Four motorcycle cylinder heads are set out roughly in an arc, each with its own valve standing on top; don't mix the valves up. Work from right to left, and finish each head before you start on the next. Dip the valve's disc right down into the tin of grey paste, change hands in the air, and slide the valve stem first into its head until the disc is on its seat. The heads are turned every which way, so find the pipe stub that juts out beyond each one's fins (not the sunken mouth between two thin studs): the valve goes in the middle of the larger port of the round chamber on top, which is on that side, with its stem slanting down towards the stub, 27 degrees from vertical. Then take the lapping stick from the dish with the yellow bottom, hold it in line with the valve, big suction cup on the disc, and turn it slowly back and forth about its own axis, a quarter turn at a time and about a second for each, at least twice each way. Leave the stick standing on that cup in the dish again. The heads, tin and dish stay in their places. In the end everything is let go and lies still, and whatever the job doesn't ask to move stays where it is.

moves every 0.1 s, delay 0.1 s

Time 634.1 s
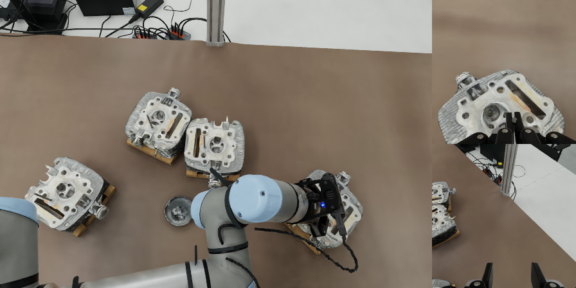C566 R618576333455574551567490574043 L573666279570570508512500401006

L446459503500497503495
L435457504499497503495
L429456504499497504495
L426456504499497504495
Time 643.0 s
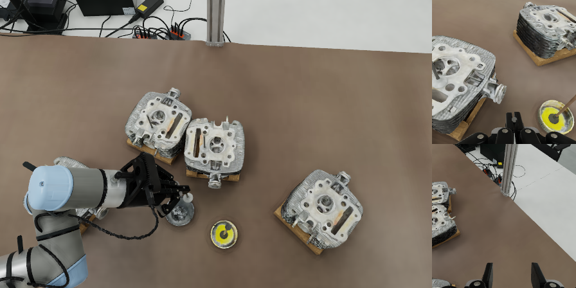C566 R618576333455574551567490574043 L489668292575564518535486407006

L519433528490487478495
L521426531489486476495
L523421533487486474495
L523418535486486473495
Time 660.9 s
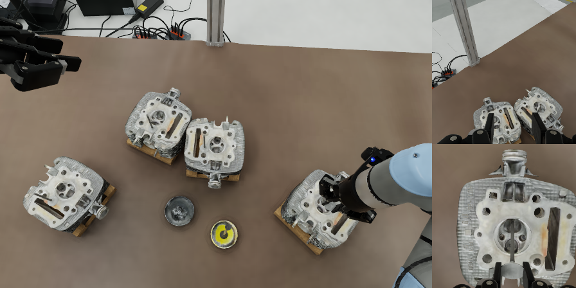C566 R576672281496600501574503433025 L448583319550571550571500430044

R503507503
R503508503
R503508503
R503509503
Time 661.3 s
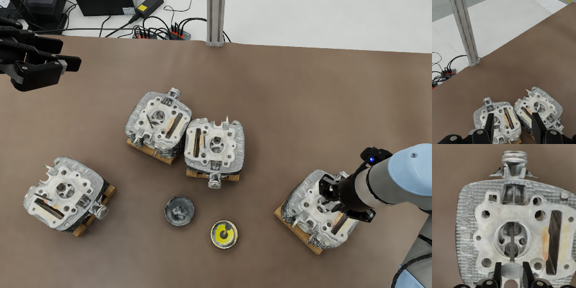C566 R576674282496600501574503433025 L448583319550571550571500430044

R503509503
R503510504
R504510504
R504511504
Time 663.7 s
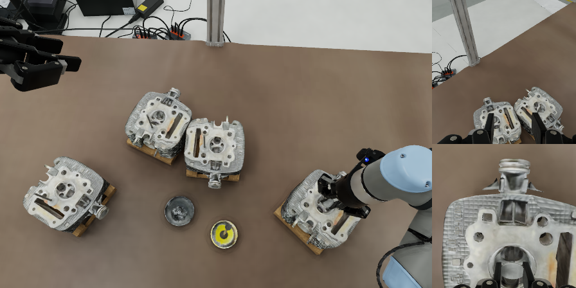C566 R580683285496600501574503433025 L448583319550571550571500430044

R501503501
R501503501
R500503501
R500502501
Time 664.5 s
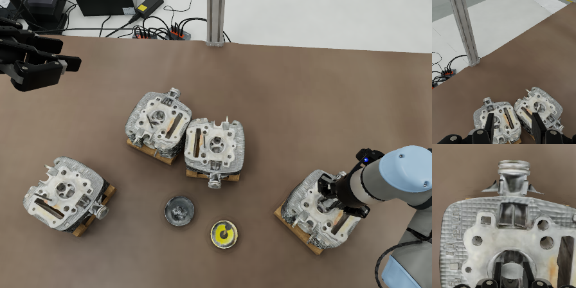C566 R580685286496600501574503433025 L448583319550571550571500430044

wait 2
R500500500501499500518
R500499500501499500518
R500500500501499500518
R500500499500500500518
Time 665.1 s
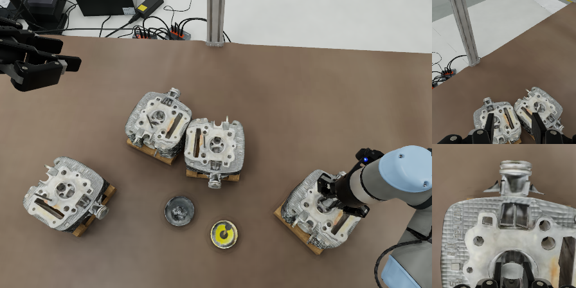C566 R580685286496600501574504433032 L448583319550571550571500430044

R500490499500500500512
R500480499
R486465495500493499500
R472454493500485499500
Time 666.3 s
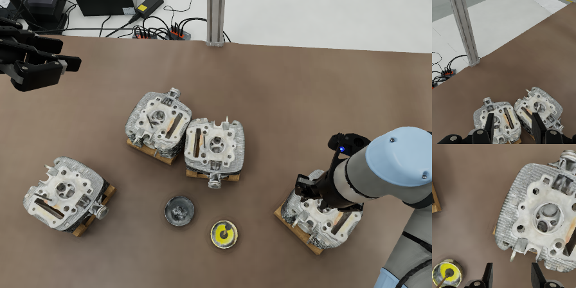C566 R559658281497600501594503465043 L448583319550571550571500430044

R496495499
R498498499
hold
hold
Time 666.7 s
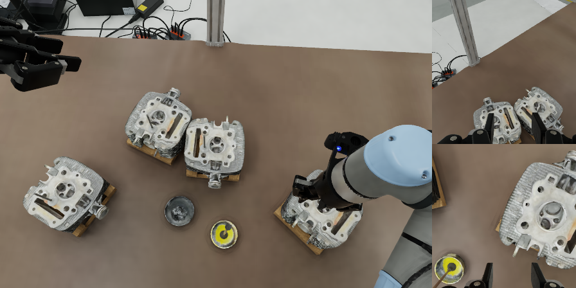C566 R558657280497600501594503467043 L448583319550571550571500430044

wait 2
R495501500500498500500
R481502499500491499500
R460503496500480499500
R437503491500469498500
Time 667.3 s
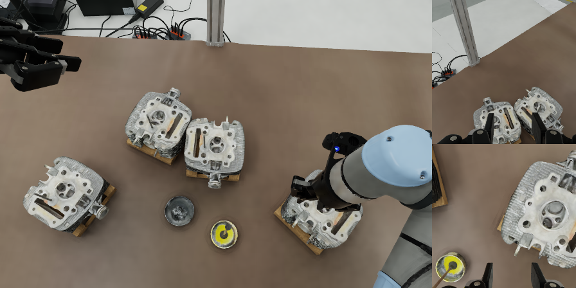C566 R556657280497600501596503471043 L448583319550571550571500430044

R416501485500459498500
R401497478500452498500
R394492472500449498500
R396487469500450498500
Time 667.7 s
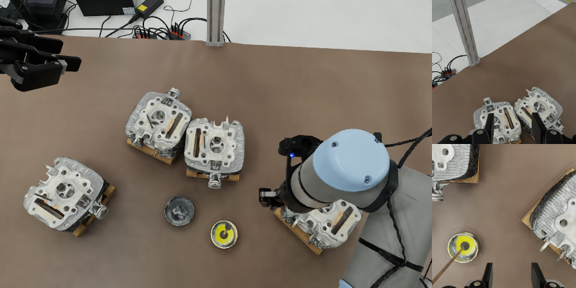C566 R538657277499600500600501499043 L448583319550571550571500430044

R408485469500455499500
R429486474500465499500
R453490482500476499500
R473494489500486500500
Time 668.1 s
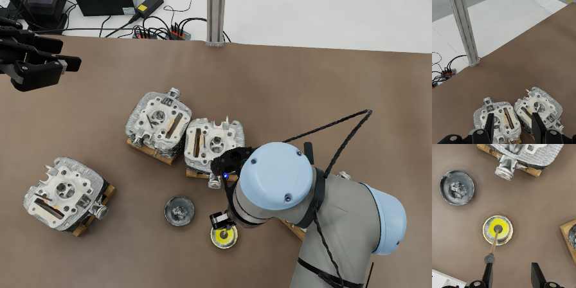C566 R514654270500600500592500539043 L448583319550571550571500430044

R486497494500493500500
R494499497500497500500
R497500499
hold
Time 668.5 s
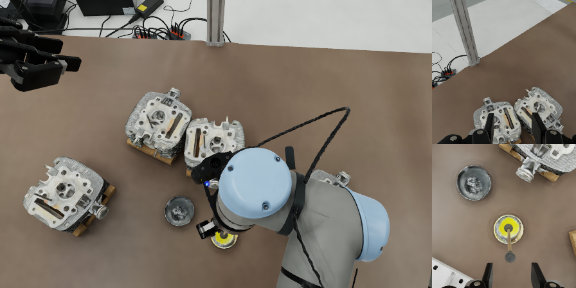C566 R511653268500600500590500544043 L448583319550571550571500430044

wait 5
R500516499
R502546497
R503562496
R504555496
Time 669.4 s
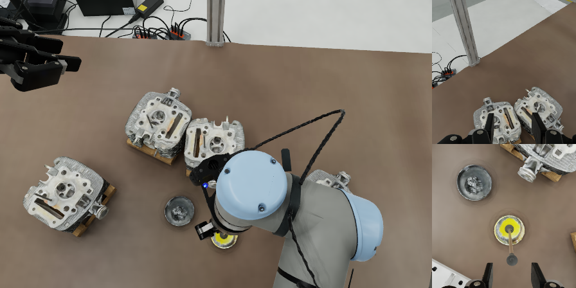C566 R511659268500600500590500544043 L448583319550571550571500430044

R503540497
R503523498
R502512498
R501506499
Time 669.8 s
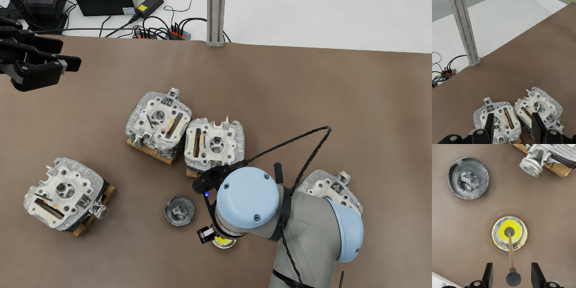C566 R511668267500600500590500544043 L448583319550571550571500430044

R501503499
hold
hold
hold
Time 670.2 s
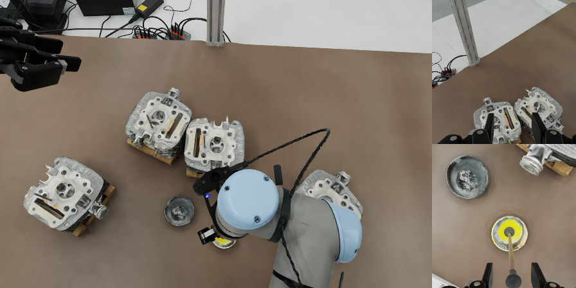C566 R512669267500600500590500544043 L448583319550571550571500430044

hold
hold
R500499500500500500460
R500499500500500500460
R500499500500500500460
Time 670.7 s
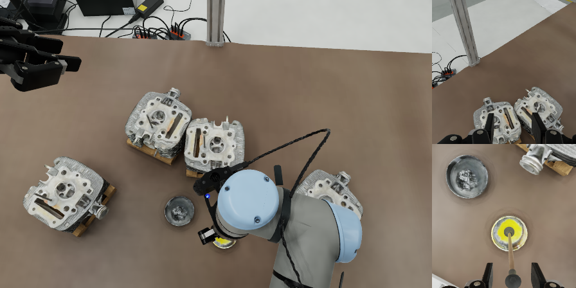C566 R512669267500600500590500544043 L448583319550571550571500430044

hold
R499499500500500500471
R499499500500500500485
R499495501500500500485
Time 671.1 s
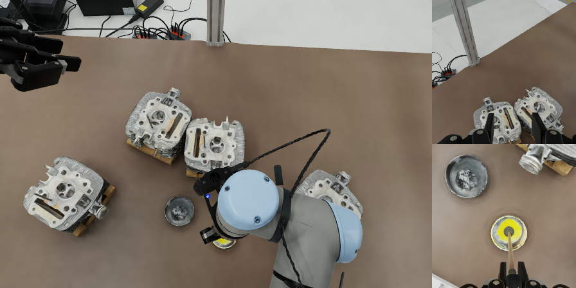C566 R512669267500600500590500544015 L448583319550571550571500430044

R499490501500500500485
R500478501
R500467501
R518459502503494496490
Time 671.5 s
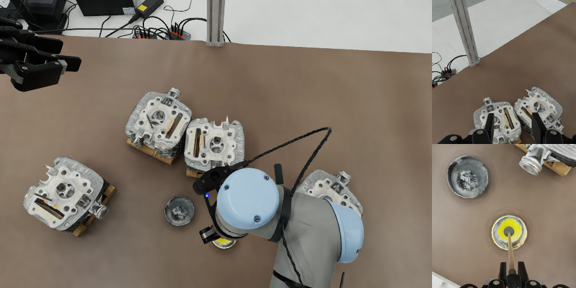C566 R512666267500600500590500544015 L448583319550571550571500430044

R536455503506489492490
R553454504508484488490
R565453506510480485490
R571453506511479483490
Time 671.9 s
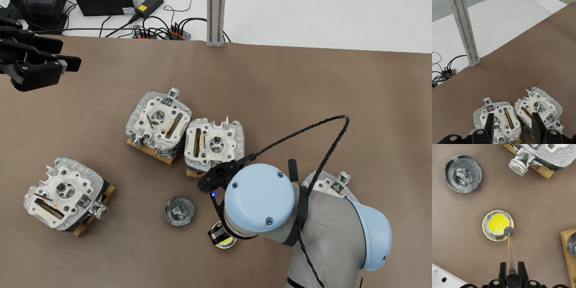C566 R520655268507600505585492552015 L448583319550571550571500430044

R575453506511478482490
R576454505511477481490
R576454505511477481490
R558465504508483486490
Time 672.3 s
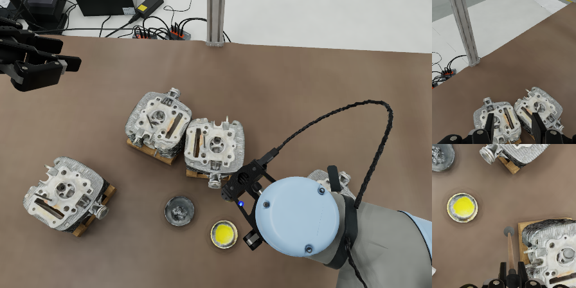C566 R538643269519597517571474565015 L448583319550571550571500430044

R540476503506488490490
R523487502503493494490
R512494501501497497490
R506498500
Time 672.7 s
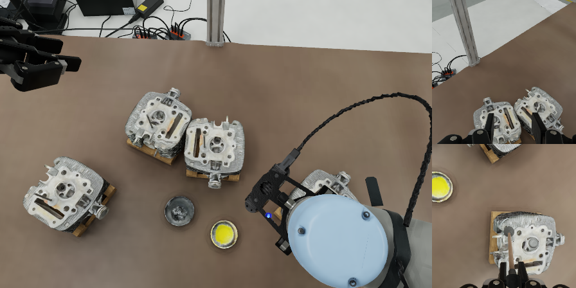C566 R547637270525594523562466570015 L448583319550571550571500430044

R503500500
R502501500
hold
hold
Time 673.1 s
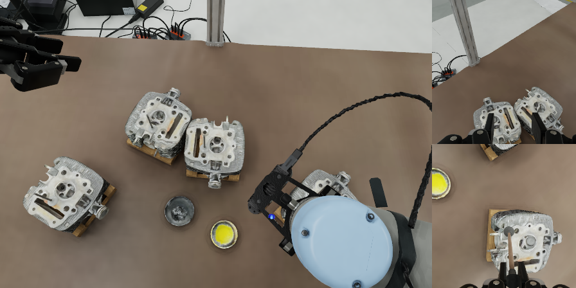C566 R548637270526594523562466571015 L448583319550571550571500430044

hold
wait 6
R518504500502496497490
R550508501506489491490
R566508501508485489490
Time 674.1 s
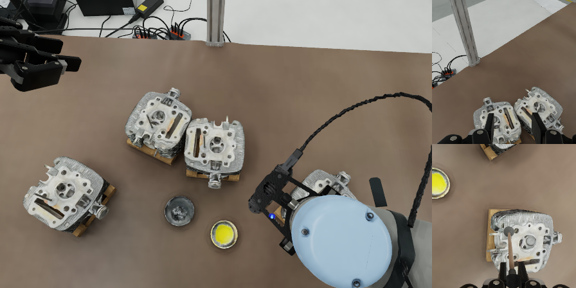C566 R550638270527593524561464571015 L448583319550571550571500430044

R558506500507486490490
R541503500505490493490
R523500500503494496490
R511499500501497498490
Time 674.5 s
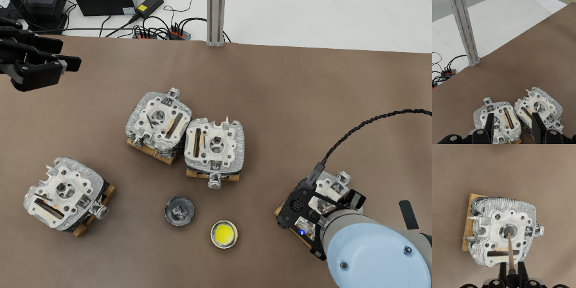C566 R563640270531589532550456575015 L448583319550571550571500430044

R505499500
R502499500
hold
hold
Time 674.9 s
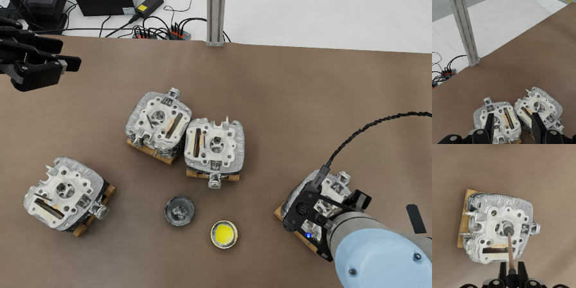C566 R564640270531589533549455575015 L448583319550571550571500430044

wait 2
R501504501
R503508503
R505512504
R506515505
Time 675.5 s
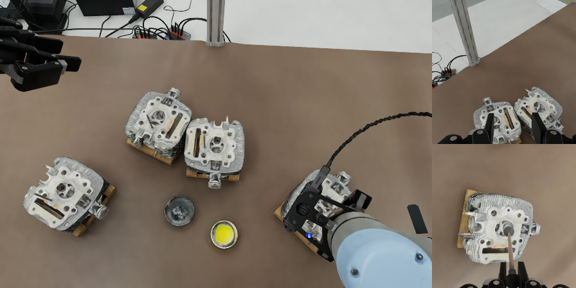C566 R565640270531589533548455575015 L448583319550571550571500430044

R505513504
R505513504499501499490
R505513504
R505512504
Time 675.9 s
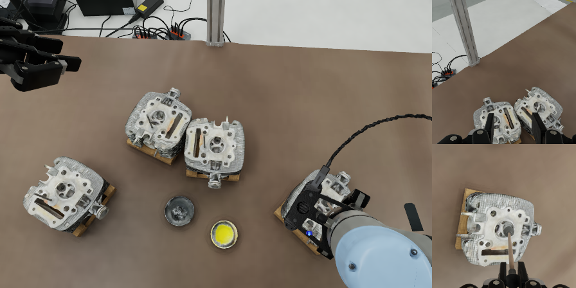C566 R566643271531589533549456575015 L448583319550571550571500430044

R504510504
R504509503
R503508503
R503507502
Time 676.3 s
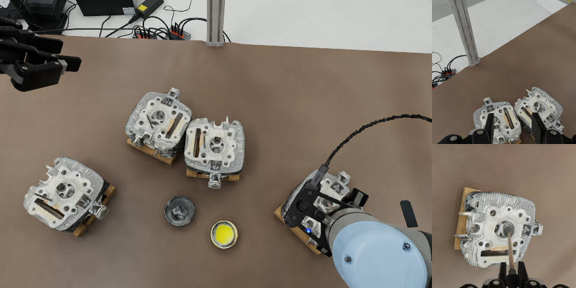C566 R567646272532589532549456575015 L448583319550571550571500430044

R502507502
R502506502
R502506502
R502506502
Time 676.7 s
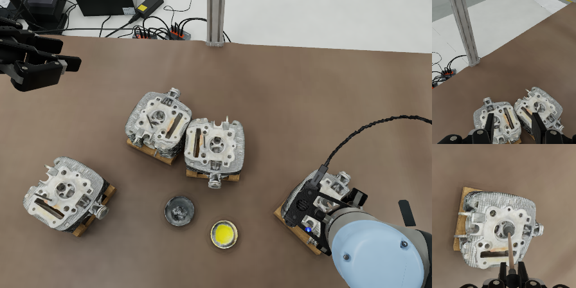C566 R567647272532589532549456575015 L448583319550571550571500430044

R502506502
R503507503
R503507503
R503507503
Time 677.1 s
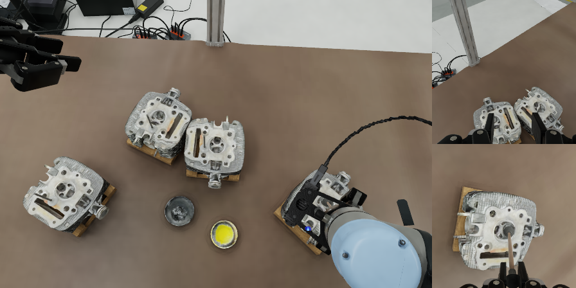C566 R568648273532589532549456575015 L448583319550571550571500430044

R502505502
R502505502
R502505501
R501504501
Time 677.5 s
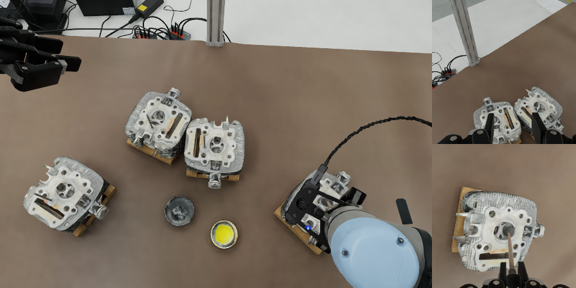C566 R568649273532589532549456575015 L448583319550571550571500430044

R501504501
R501504501
R502505502
R502505502
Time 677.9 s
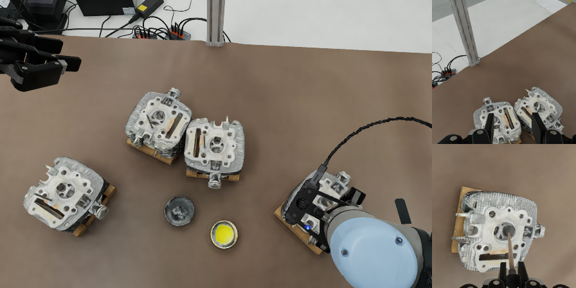C566 R568650274532589532549456575015 L448583319550571550571500430044

R502505502
R502505502
R502505502
R502505502
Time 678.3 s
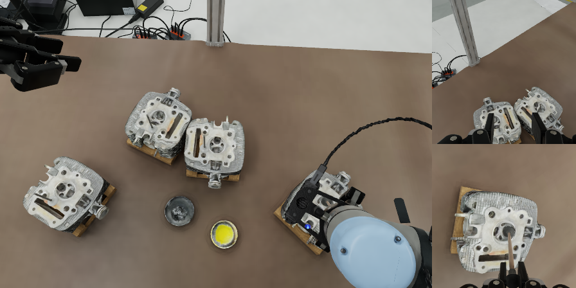C566 R569651274532589532549456575015 L448583319550571550571500430044

R502504501
R501503501
R501503501
R501503501
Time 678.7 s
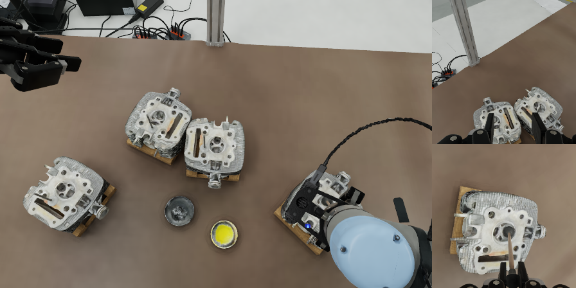C566 R569652274532589532549456575015 L448583319550571550571500430044

R501502501
R501502500
hold
hold
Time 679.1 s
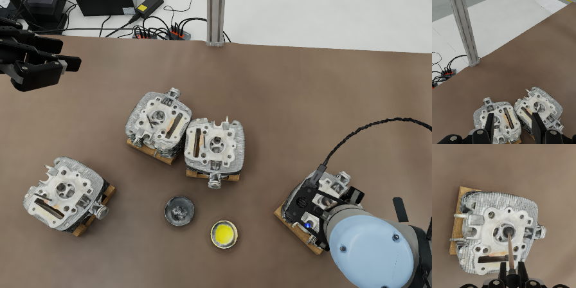C566 R569652274532589532549456575015 L448583319550571550571500430044

R501501500497492496490
R501500500495484493490
R501500500489468488490
R501500500485455483490
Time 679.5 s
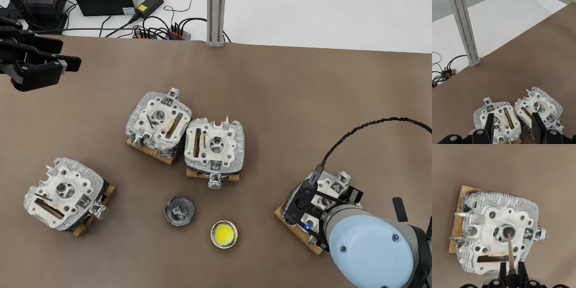C566 R569652275532589532541456580015 L448583319550571550571500430044

R501501499480443478490
R501501499478435475490
R501501499476431473490
R501501499475428472490
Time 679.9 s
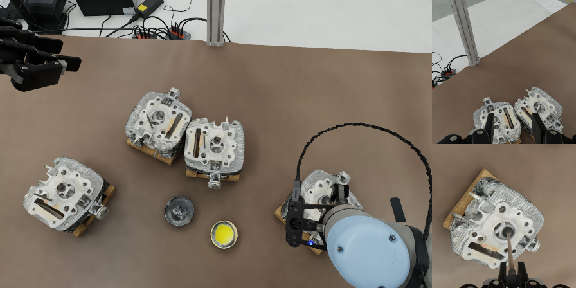C566 R569652275532589533491468594015 L448583319550571550571500430044

R500500499475429473490
R500500500475430473490
R500500500478438477490
R500500500481446480490
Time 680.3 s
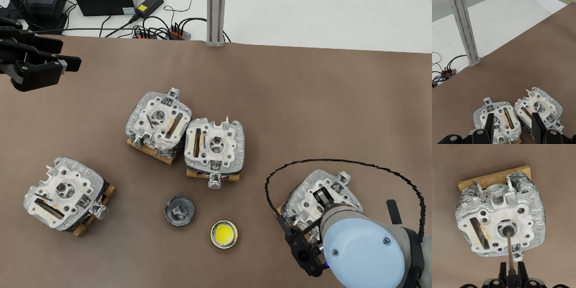C566 R569652275532589533441491580015 L448583319550571550571500430044

R500501499490470489490
R500500499497492497490
R500500499507518507490
R501500499513538514490
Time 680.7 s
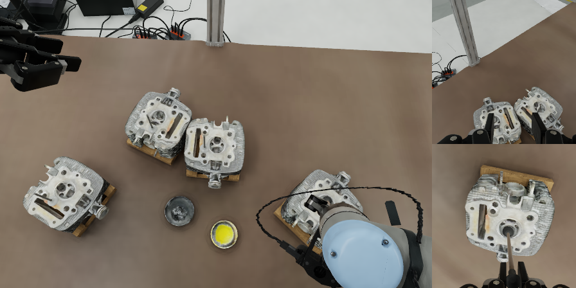C566 R569652275532589534420506560015 L448583319550571550571500430044

R501500499519554520490
R501500499522564523490
R501500500524569525490
R501500500525572526490
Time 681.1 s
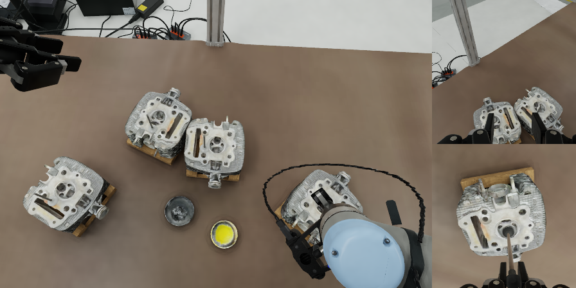C566 R569652274532589534448487584015 L448583319550571550571500430044

R500500500525572526490
R500500500524570526490
R500500500521562523490
R500500500518554520490
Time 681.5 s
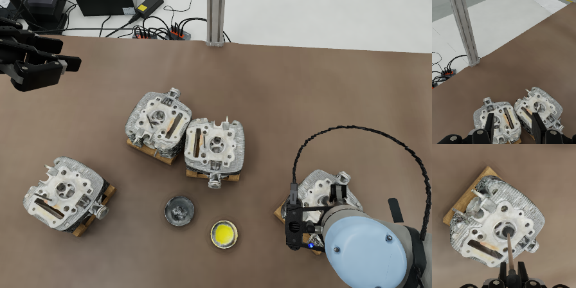C566 R569652275532589533516461591015 L448583319550571550571500430044

R501500499510530511490
R501500499503508503490
R501500499494481493490
R501500499487462486490
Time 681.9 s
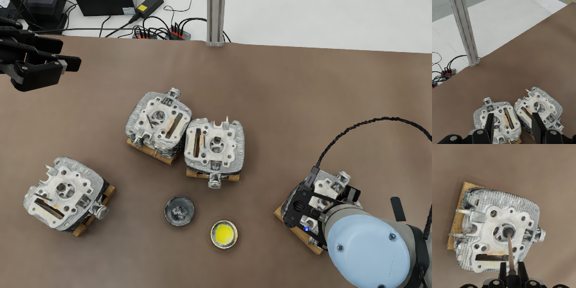C566 R569652275532589532539457581015 L448583319550571550571500430044

R501500500481446480490
R501500499478436476490
R501500500476431474490
R500500499475428473490
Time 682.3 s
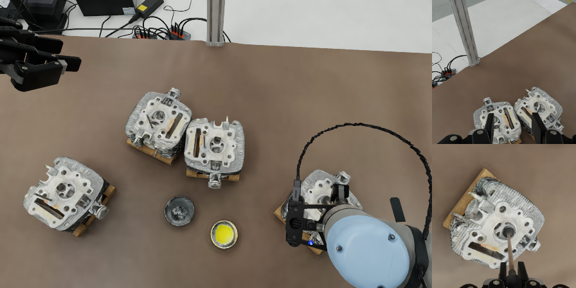C566 R569652275532589533499466594015 L448583319550571550571500430044

R500500500475428473490
R500500499476430473490
R500500500479438476490
R500500499482446480490
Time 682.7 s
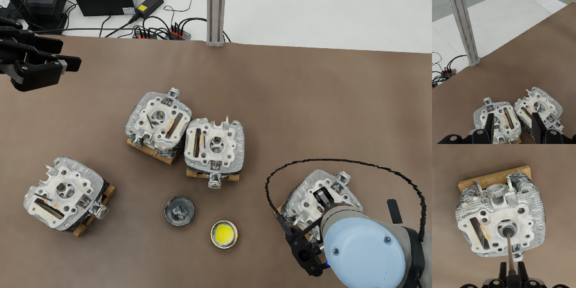C566 R569652275532589533441491580015 L448583319550571550571500430044

R500500499490470489490
R500500499497492497490
R500500499506519507490
R500500499513538514490
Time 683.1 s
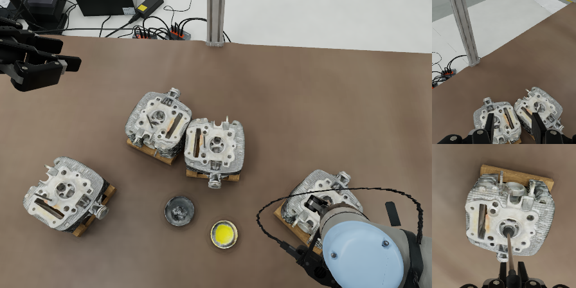C566 R569652275532588534420506559015 L448583319550571550571500430044

R500500499518554520490
R500500500522564523490
R500500500524569525490
R500500500525572527490
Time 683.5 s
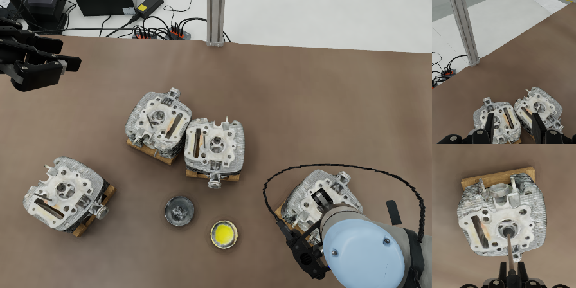C566 R569652274532589533455484588015 L448583319550571550571500430044

R500500500525572526490
R500500500524570526490
R501500500521562523490
R501500500519554520490
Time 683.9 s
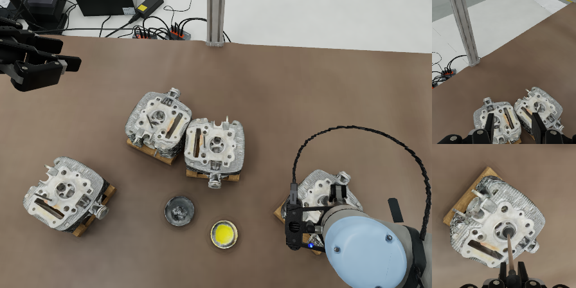C566 R569652275532589532516461591015 L448583319550571550571500430044

R501500500510530511490
R501500500503508503490
R501500500494481493490
R501500499487462485490
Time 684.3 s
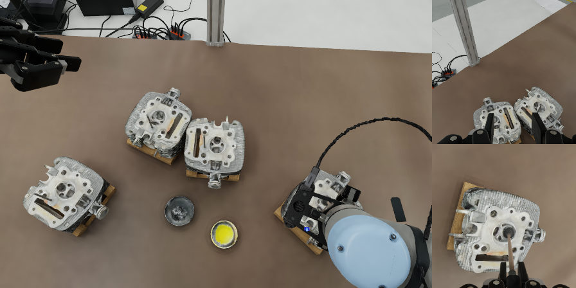C566 R569652275532589532539457581015 L448583319550571550571500430044

R501500499481446480490
R501500499478437476490
R501500499476431474490
R500500500475428473490
